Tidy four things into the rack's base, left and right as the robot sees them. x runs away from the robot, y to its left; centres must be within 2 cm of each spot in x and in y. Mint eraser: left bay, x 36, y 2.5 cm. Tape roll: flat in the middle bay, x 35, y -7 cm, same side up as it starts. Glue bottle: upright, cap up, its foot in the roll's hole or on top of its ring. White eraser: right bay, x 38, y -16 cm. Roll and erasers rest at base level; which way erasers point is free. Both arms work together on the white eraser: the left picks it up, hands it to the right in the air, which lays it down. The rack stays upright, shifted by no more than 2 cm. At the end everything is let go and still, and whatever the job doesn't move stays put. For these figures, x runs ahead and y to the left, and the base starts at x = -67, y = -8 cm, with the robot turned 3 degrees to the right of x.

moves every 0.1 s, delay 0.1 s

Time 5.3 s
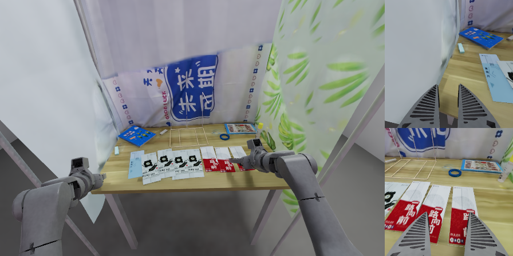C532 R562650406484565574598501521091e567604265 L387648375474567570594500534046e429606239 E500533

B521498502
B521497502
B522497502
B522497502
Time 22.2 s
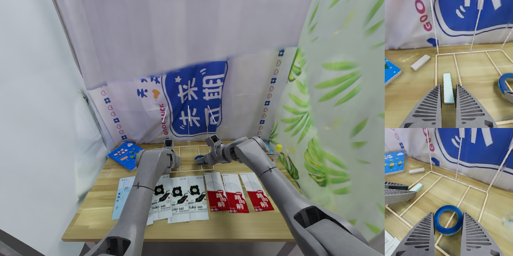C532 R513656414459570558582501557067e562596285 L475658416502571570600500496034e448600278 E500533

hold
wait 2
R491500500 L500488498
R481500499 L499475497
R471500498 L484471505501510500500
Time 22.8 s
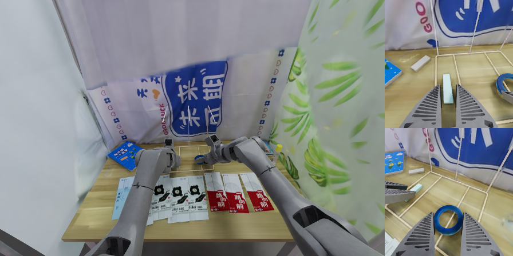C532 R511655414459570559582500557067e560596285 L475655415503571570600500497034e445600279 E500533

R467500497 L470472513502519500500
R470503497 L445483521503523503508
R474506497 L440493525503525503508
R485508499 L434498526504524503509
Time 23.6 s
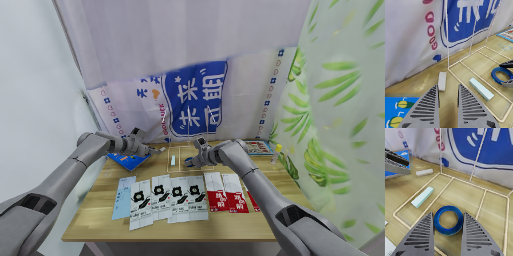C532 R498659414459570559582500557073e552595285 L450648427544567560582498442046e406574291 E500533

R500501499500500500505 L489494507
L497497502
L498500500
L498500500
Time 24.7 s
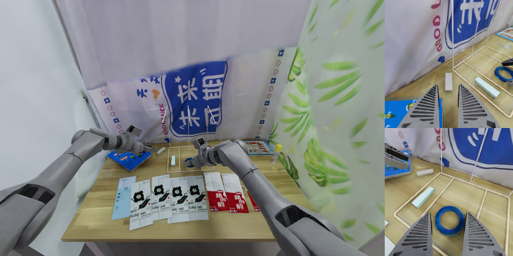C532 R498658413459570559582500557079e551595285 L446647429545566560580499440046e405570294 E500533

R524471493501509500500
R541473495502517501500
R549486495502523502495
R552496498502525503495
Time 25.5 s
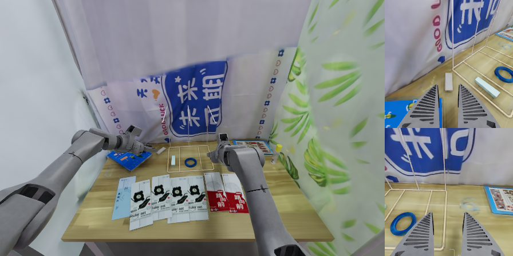C532 R532645414494564577600499510071e540599270 L446647429545566560580500440046e405570294 E500533

R550497502504526501491
R551498503504527501494e484490503
R550498504504527500492e490490510
R554496506504527499494
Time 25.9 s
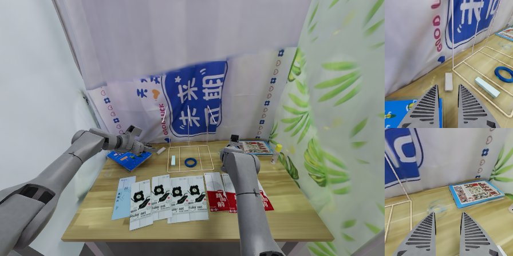C532 R559644415528558576594499466060e529594269 L446647429545566560580500440046e405570294 E500533

R551494507505526499491
R550493508505526499494
R552492508504527498492e508482540
R553490509504526497495e515478548
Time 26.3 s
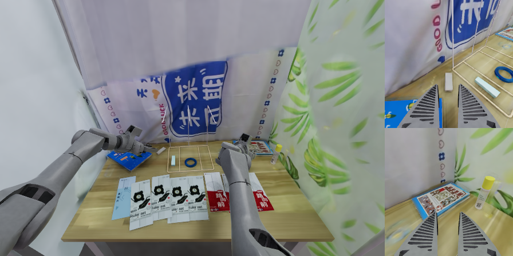C532 R582644415557554562574499432049e526588278 L446647429545566560580500440046e405570294 E500533

R557489497504520497494
R553490486503515498500
R539496480502508499500
R526498482
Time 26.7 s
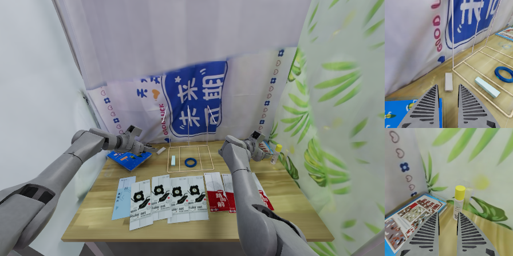C532 R602642413573549547554499416043e531584289 L446647429545566560580500440046e405570294 E500533

R512502488
R502503495
R498502501
R497502502
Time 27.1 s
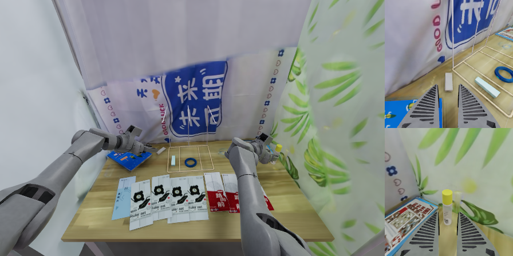C532 R609641408575548546552500415043e532587285 L446647429545566560580500440046e405570294 E500533

R497501502
R497501501
R498501501
hold
hold
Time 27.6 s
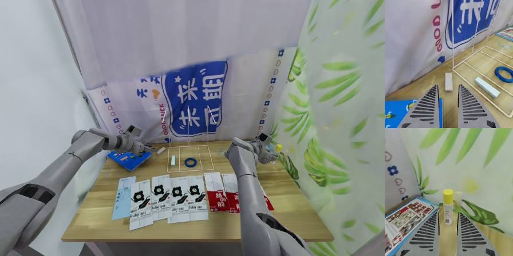C532 R608641408574548546552500415043e532587285 L446647429545566560580500440046e405570295 E500533

hold
R506504504 L505506507499500502500
R513508508 L510512514497500503500
R520508512500500501500 L516513519497500502500
R523506515 L517513522497500502500
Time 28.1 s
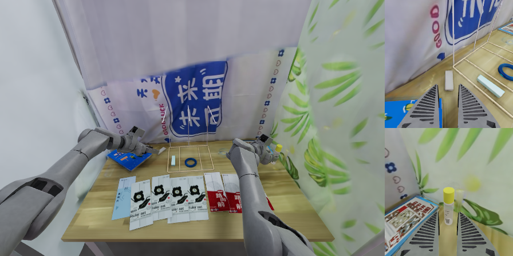C532 R611644410574549546553500415043e534587287 L447652432543570557580500440046e409568299 E500533

R520501512 L513511515
R515498509 L509505508
R510498507 L504506502
R509498506 L502509501
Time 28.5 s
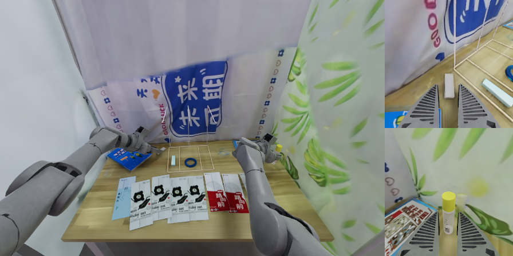C532 R617646414573550546553500415043e538585292 L451656436542572556580500440046e416563307 E500533

R506498504 L502505501
R504497502 L503501501
R502498501500500500474 L502500501500501500467
R502499500500500500474 L502500501500501500467
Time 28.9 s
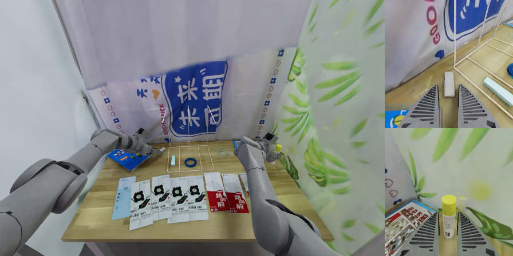C532 R619646415573550546553500415043e539585293 L451658436542572556580500440046e417563308 E500533

R502498500500501500489 L503499501500500500483
R501498500501501500492 L503499500500500500492
R501498500501500500492 L500502498500500500492
R500500500500500500492 L499502499500500500492
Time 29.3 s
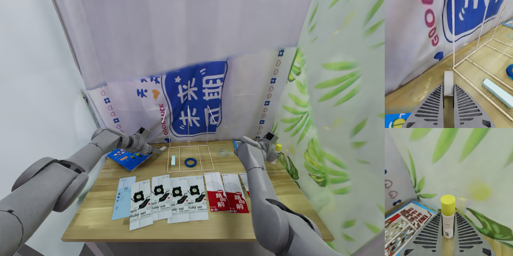C532 R619645415574549546553500415026e539585293 L452658436542572555579500439022e417563309 E500533

R498492498 L499491500
R497481498 L500480501
R496476499 L499477500
R495479498 L500480498
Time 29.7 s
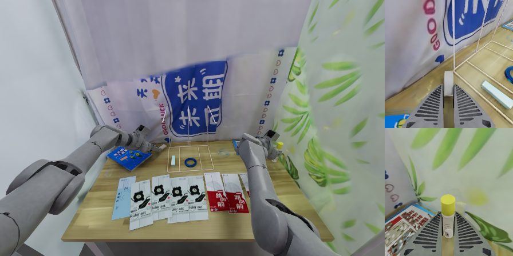C532 R619641415574550546553500415026e538585293 L451653437542571556579501439022e416563308 E500533

R497487498 L500488498
R498495499 L501496498
L501500498
L501500498
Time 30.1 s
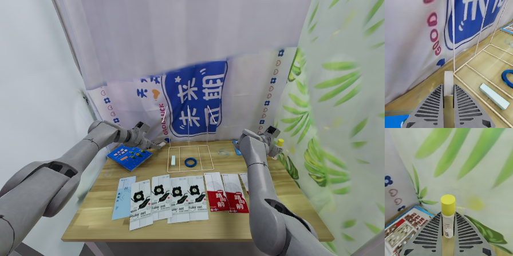C532 R618636414573550546553501415026e537585292 L451649437542572556579501439022e414563306 E500533

L501500498
L501500498
hold
hold
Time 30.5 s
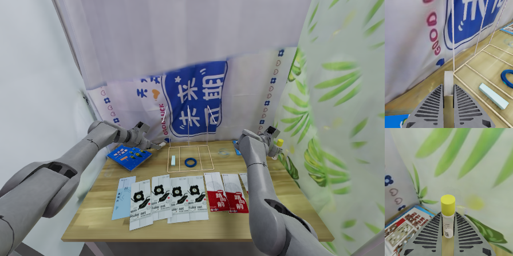C532 R618637414573550546553500415026e537585291 L451649436542572556579501439022e413564305 E500533

hold
R487499500500496500490 L504499492500501500490
R474499500500491500490 L508498484501502501490
R455502499500485500490 L511500470502505502490
R444504498499481500490 L513501461503506503490
R436506496499479500490 L515502452504508504490
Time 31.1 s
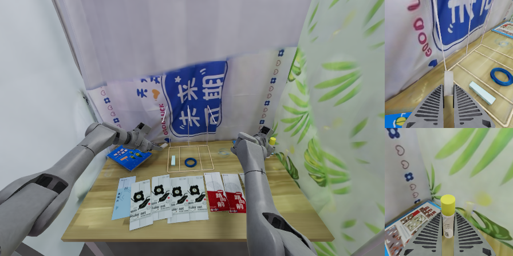C532 R604635416566549558566501425026e534589283 L456647429544570555576503435022e408569298 E500533

R434506495499478500490 L519503447504510504490
R434506495499478500490e513522464 L519502445505513505490
R435505496499478500490e520521470 L518500447507515506490
R437504497499477499490 L516497454509517507490
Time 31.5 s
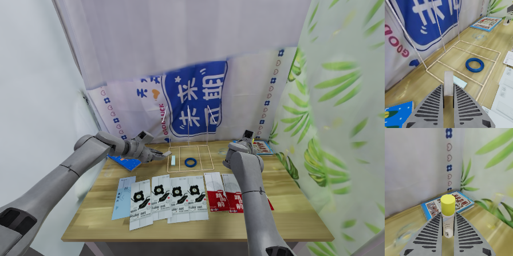C532 R575635416544549575586501449026e534597269 L463645410549569554565512425022e399575282 E500533

R436504497499477500490 L513497460510519507490
R434503497500477500490 L508495469511519507490
R433502498500477500490 L506494474512519506490
R433503498499477500490 L506494477512519506490
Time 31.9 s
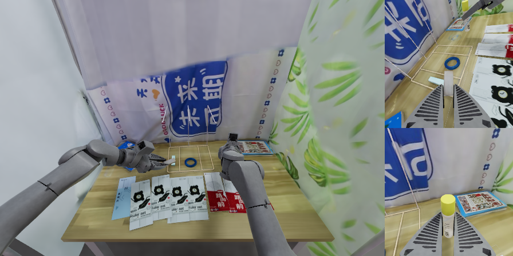C532 R548635415518549585598500479026e541602262 L469643395557566550543528414022e392572272 E500533

R433501499499478500490 L506494477512518506490
R433498501500478500490 L506494477512518506490
R432498501501477500490 L506494476512518505490
R437500501500478500490 L505495479511516504490
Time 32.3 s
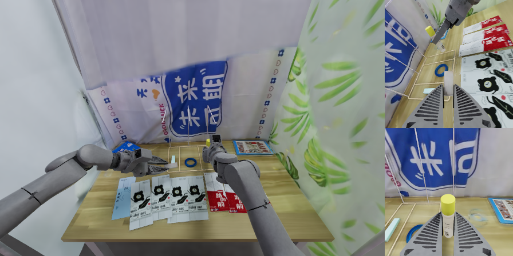C532 R519636414490550586599500511026e547603263 L472639386565562545518545413022e388568268 E500533

R442499502500480500490 L504496482510514504490
R463506503501487500490 L504497487508511503490
R482514503501493500490 L503498490506508502490
R495511502 L501500494503505502490
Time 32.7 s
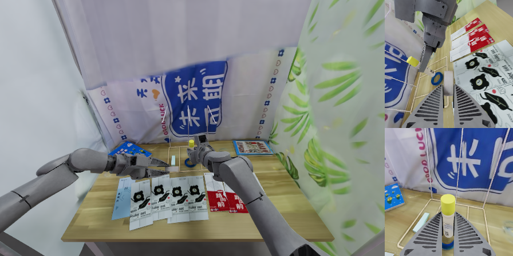C532 R499639414470550582594500534026e552603268 L474637380570559541501556417022e386566266 E500533

R499502502 L500501497
R500498502
R500499502
R500499502
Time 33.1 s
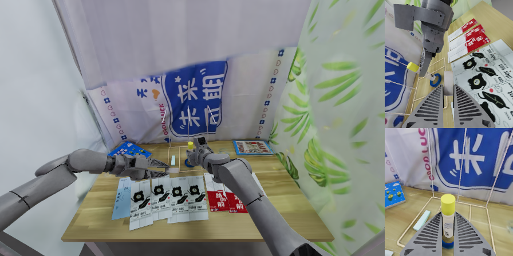C532 R498641414469550581593500536026e553603268 L474637379570559540499557418022e386566266 E500533

hold
hold
hold
hold
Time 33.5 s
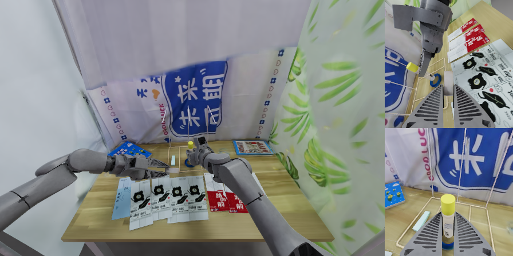C532 R498641415469549581593500536025e553603269 L474637379570559540498557418022e386566266 E500533

R499504499
R499509499
R499512499
R499514498
R500508498500501500530
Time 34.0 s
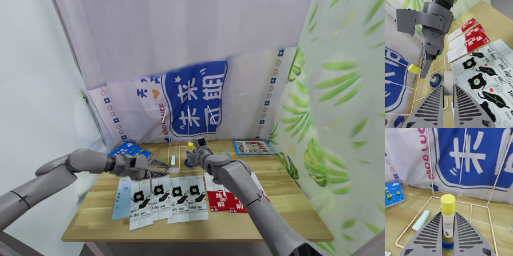C532 R498643415469549581593500536025e553603268 L474637379570559540498557418022e386566266 E500533

R501504499500501500530
R501501500500500500522
R501501500500500500506
R502501500
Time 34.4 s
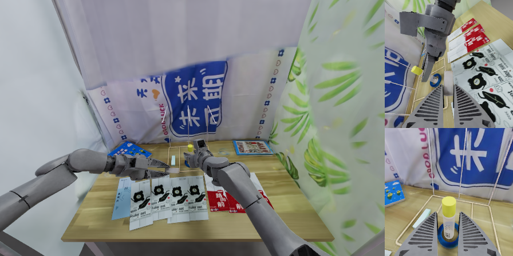C532 R497644415468549581593501536050e553603268 L474637379570559540498557418022e386566266 E500533

R503501500
R502501500
R502501500
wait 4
R505497488
R509495477
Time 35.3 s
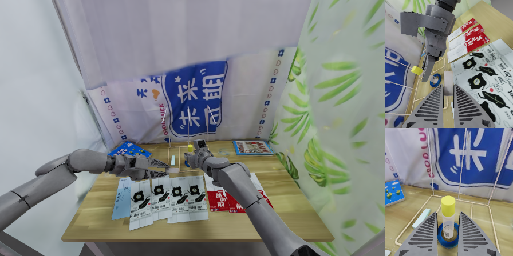C532 R498644414469549581593501535050e554604266 L474637379570559540498557418022e386566266 E500533

R513493461500496497500
R514491450501491495500
R508492457503483492500
R502494467505477490500
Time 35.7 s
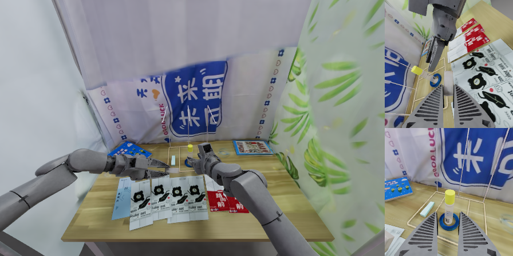C532 R502640400464548580590495543050e564606258 L474637379570559540498557418022e386566266 E500533

R501493475507475489500
R501489478508475489500
R502488479509476489500 L503498499
R503487480510476489500 L507496497
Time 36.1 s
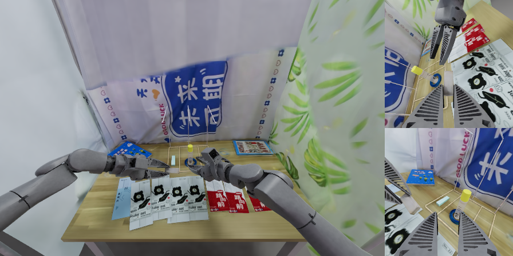C532 R502638390447548570572482567050e584603257 L474637379570559540498557418022e386566266 E500533

R502488479511475490500 L511494495
R502488479511475491500 L513493494
R502490479511476492500 L514493494
R502490479512476492500 L513493495
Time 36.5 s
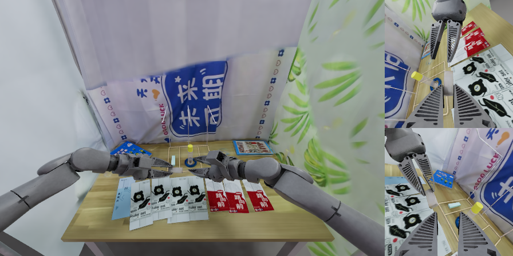C532 R501633381431547555542463583050e602594260 L478635377570559540497558418022e386565266 E500533

R501490479512476493496 L510495496
R500489479512476494500 L508496497
R487499492509483496500 L504498498
R474510504506490498500
